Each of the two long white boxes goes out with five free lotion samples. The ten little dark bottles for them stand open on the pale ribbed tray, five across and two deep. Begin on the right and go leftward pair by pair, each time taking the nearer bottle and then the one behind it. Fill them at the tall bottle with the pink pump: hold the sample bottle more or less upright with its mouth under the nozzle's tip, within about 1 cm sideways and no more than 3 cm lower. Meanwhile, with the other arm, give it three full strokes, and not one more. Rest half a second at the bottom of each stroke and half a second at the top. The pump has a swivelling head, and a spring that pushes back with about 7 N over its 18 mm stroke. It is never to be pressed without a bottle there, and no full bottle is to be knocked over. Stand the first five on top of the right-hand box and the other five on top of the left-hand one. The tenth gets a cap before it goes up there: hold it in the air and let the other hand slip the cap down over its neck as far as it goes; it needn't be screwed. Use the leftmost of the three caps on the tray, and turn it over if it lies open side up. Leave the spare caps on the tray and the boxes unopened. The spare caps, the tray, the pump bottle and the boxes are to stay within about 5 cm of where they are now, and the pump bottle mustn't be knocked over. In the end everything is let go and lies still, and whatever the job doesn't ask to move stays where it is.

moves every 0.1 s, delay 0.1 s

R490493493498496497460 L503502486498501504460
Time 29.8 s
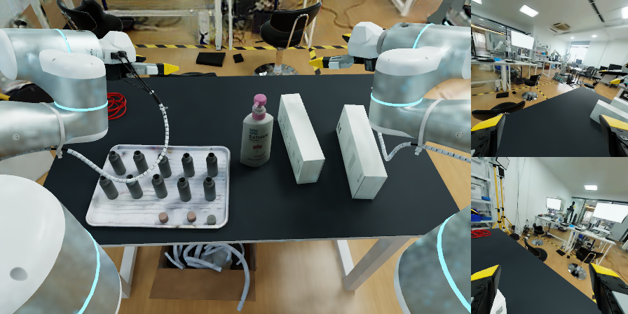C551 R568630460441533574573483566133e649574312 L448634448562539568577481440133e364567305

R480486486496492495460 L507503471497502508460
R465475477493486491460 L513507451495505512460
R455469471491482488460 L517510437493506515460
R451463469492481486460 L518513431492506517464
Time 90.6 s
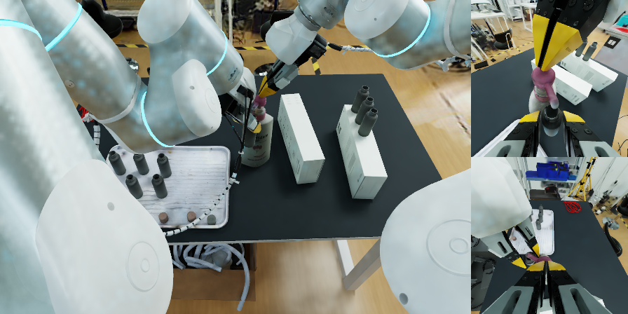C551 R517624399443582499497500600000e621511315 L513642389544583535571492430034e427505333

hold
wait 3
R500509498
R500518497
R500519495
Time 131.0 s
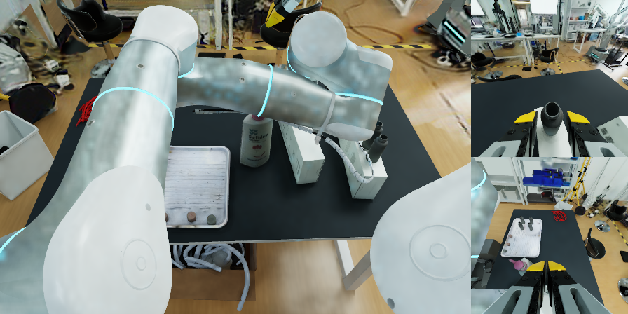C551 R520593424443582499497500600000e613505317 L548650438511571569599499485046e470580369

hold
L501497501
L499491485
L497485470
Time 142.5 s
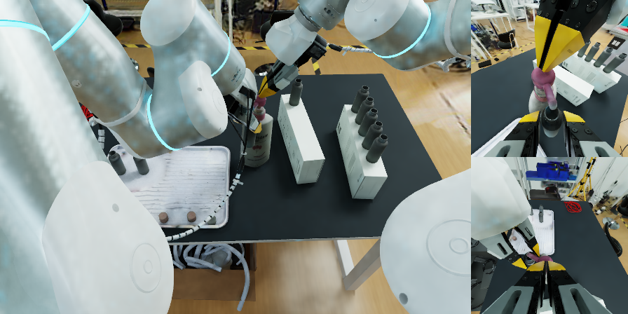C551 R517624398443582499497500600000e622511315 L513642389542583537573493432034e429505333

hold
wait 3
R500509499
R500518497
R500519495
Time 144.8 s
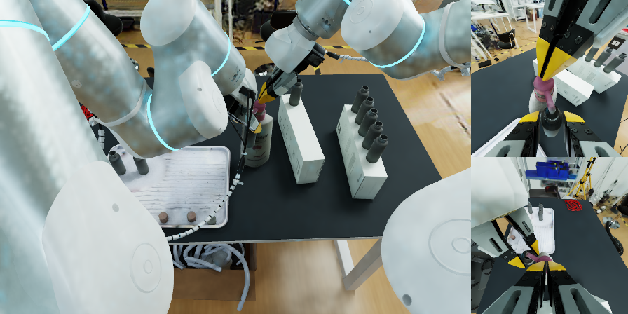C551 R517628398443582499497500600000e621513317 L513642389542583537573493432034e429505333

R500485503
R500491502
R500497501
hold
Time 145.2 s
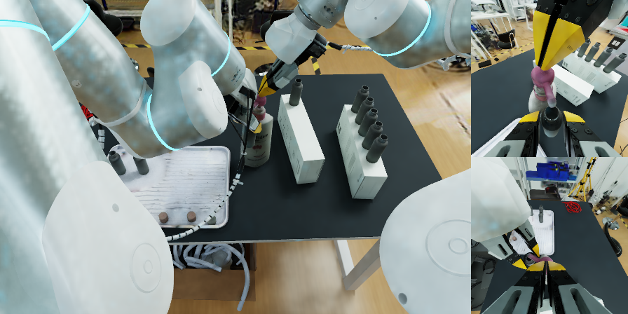C551 R517624398443582499497500600000e621510314 L513642389542583537573493432034e428506335

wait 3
R501484504 L503499486505500497490
R501468507 L506497472510499494490
R504452529 L533507466511499491490
R506448544 L557513476514499489490
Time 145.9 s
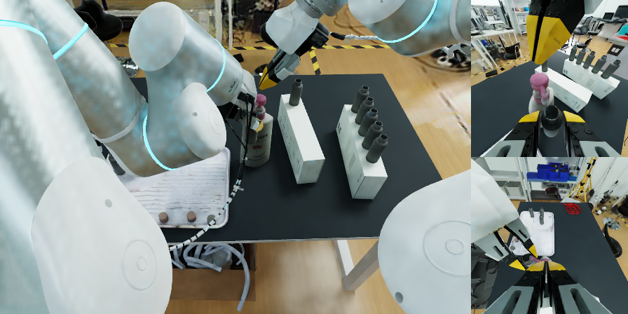C551 R517612403443582497496502600000e619508314 L519636387547568556576500435034e433518345

R507447554 L570520495509499493490
R506450554 L570524511502496496490
R504463542 L567507536500493497490e538554532
R503474531 L563502545496491497490e527551525
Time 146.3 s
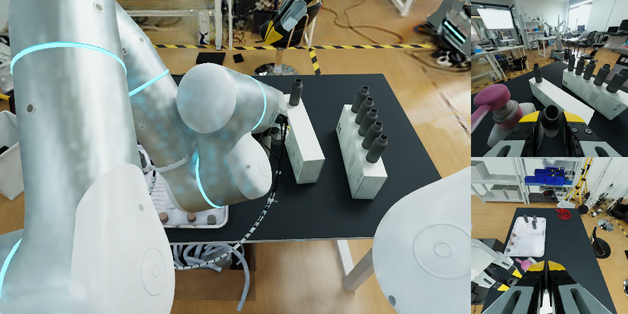C551 R520596420443582498497500600000e615505315 L535644394542566563581505441034e448536360

R501489515 L552498555495488496490
R500496506 L542500561495488497490
L526502557497489499490e518543513
L519502549498489498490e515543511
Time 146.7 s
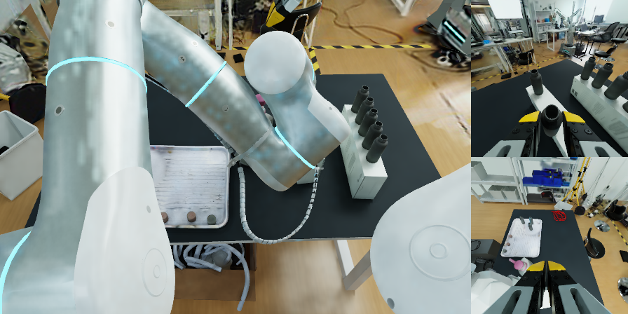C551 R520593424443582499498500600000e613505317 L548645418530570564590503455034e457552367

L512506530497493497490
L508507518498496497490
L502507510e500520503
L501509505e500522503
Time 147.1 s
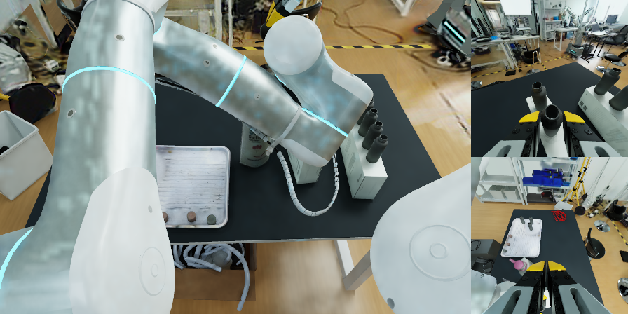C551 R520593424443582499497500600000e613505317 L551646425529570565591500460034e459560368

L500513500
L498512498
L500503499
L500502499
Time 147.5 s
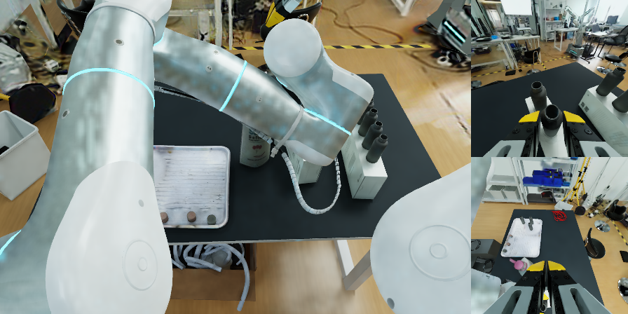C551 R520593424443582499497500600000e613505317 L550649425528571565592500460034e459564369

L500502499
L500502499
L500502499
L500502499
L500502499500500501514
L500502499500500501514
L500502499500500500510
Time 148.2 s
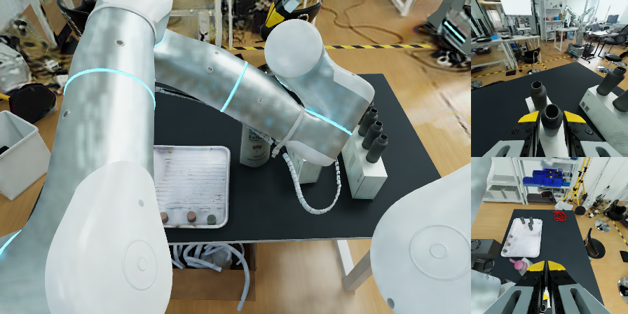C551 R520593424443582499497500600000e613505317 L550650425528571564592500460046e459564369

hold
hold
hold
L495492486
L491486472
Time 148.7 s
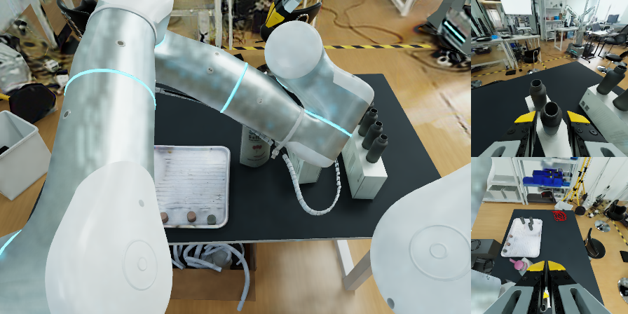C551 R520593424443582499497500600000e613505317 L549648422527571565592500461046e458563369

L497484451500504500500
L504485437500507500500e493506500
L514492427500514500500e496511501
L521504422499520499500
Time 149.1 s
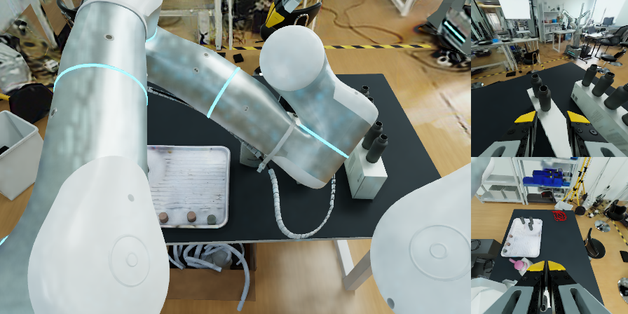C551 R520593424443582499497500600000e613505317 L552641400536569563587500450046e454560368

L493511429499522501511
L467509439499522500511
L432511465501516503506e435446480
L412514485501511506500e424448471
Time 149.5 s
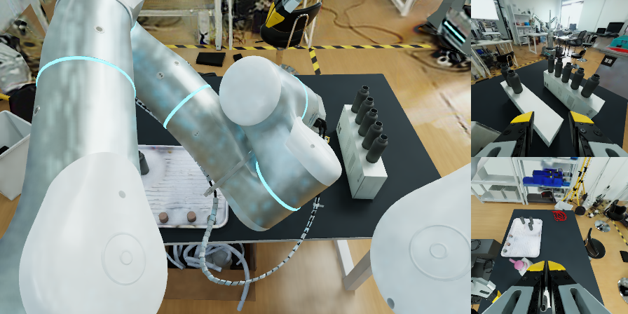C551 R520593424443582499497500600000e613505317 L547642379555567551570497428057e442552364

L406517497499508506500
L400518504499506506500
L399516512500504505500
L401516516500503504500
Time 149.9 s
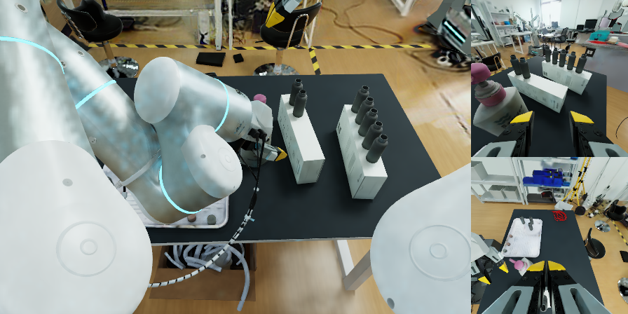C551 R520593424443582499497500600000e613505317 L520647375561569539555499416057e410539347

L403514518500503503500
L405510519500502502500
L406507521501502501500
L408505521501502501500
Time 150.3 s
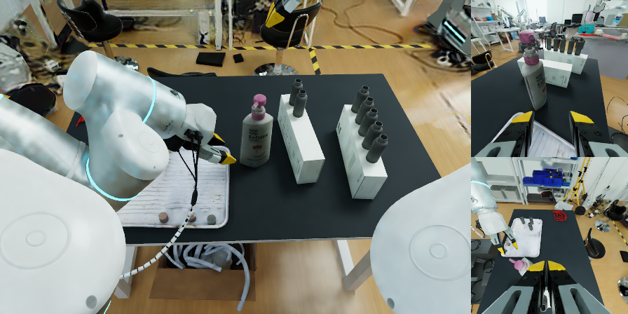C551 R520593424443582499497500600000e613505317 L491653377564571529542499409057e380537317

L408504521501502501500
L410504520502503501500e472504416
L411505520502503500500e480507430
L409508521501504501500
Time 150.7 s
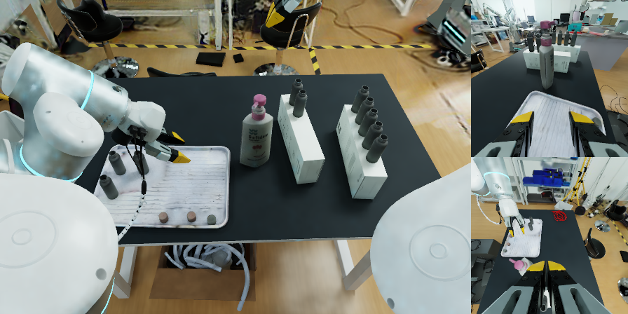C551 R520593424443582499497500600000e613505317 L458656381568571519528499404057e367537286

L413509520501504502500
L418509519501505502500
L435508516501503501500
L450508515501501502500
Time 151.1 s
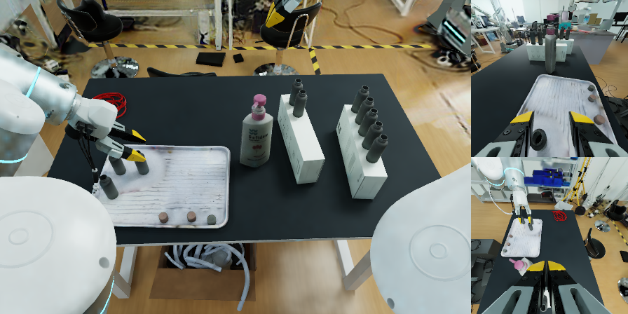C551 R520593424443582499497500600000e613505317 L432660386568572514520500402057e365537277

L475505507
L490503504
hold
hold
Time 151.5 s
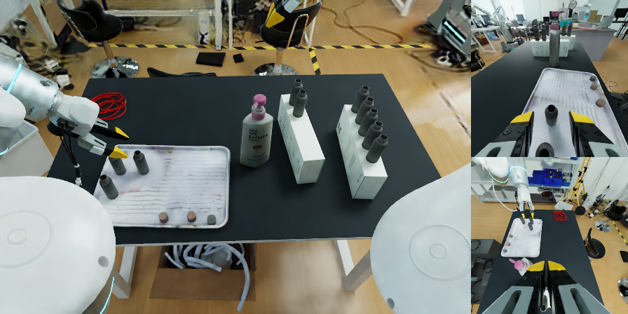C551 R520593424443582499497500600000e613505317 L428660387568572514520501402057e365538276

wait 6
L506512501500493500500
L511525502500486500500
L521532495499489498500
L523530493498494498500
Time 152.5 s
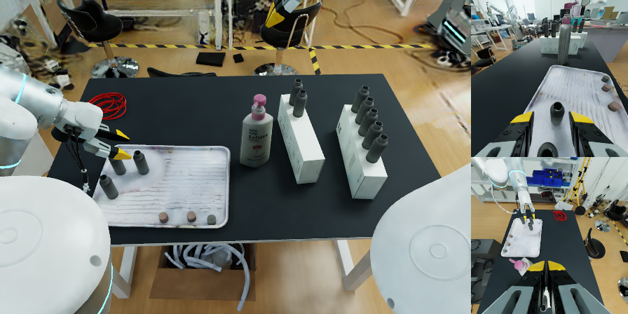C551 R520593424443582499497500600000e613505317 L430668389565572525534502406057e363543278

L518525497498497499500
L515521500
L509512500500501500460
L503504500500500500460
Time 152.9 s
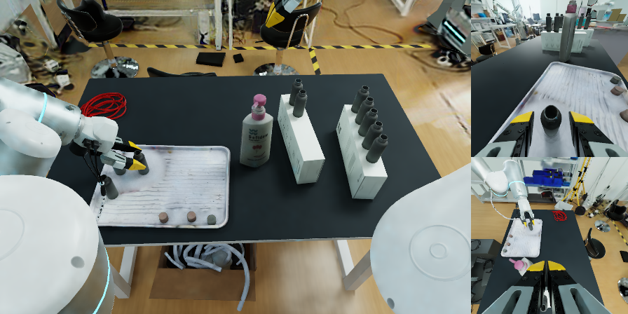C551 R520593424443582499497500600000e613505317 L435676388565572525536500407043e361550282

L499500501500500500471
L499500501500500500479
L499500501500500500480
L499500501500499500480
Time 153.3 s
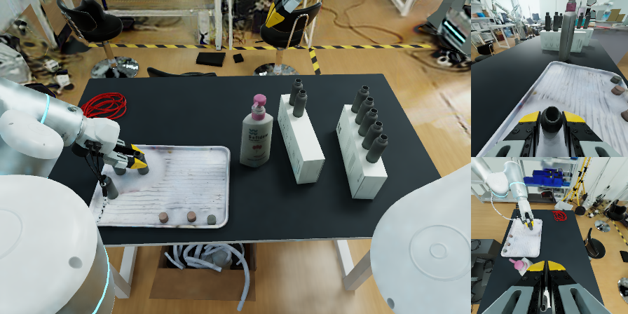C551 R520593423443582499497499600000e614505316 L435675389565572525537500407035e362549283

R499507492 L511489500
R498514484 L523479499
R497524471 L544467497
R497530465 L558462496
R497533461 L569464494499500501490
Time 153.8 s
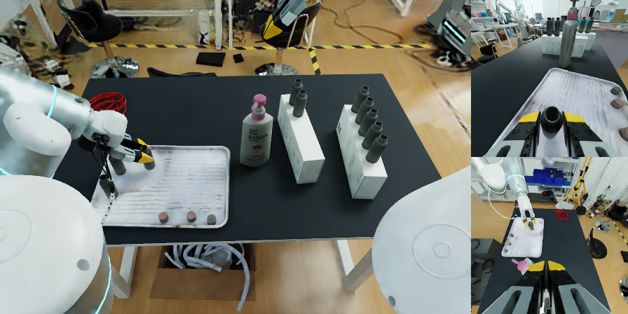C551 R518601415443582499497499600000e616506314 L447666389564572527540500408035e365544288

R497533460 L574468493498497502490
R498527468 L579473490496495502490
R499522476 L582477487494493502490
R500519485 L583479487494493503490
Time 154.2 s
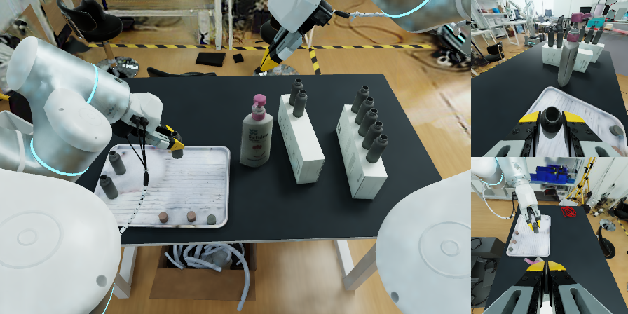C551 R517612402443582499497499600000e620507312 L473653389555576534556496417035e381528309

R500520488 L585481486494494504490
R500521492 L584482485494494504490
R499523493 L583482485494494503490
R500521496 L570483488496496502490
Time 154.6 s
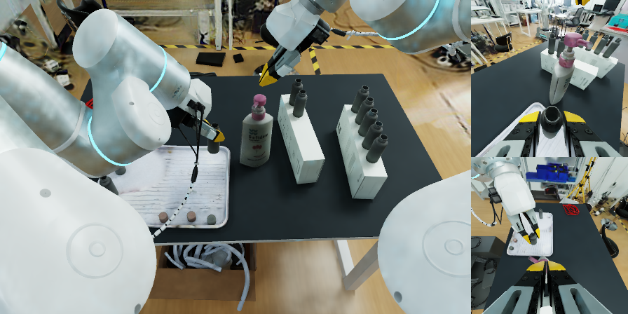C551 R517620399443582499497499600000e621509313 L500646386545582535569492429035e409513327

R500520496 L556484494498498502490
R501512499 L536488505
R501505499 L523491515
L510495514
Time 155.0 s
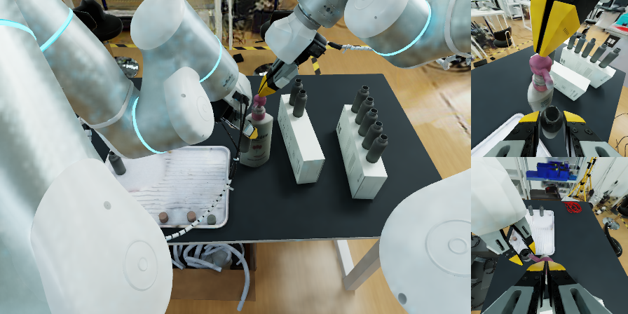C551 R517624398443582498497500600000e621511315 L512642388544583534570492430035e425505332

L504498507
hold
hold
hold
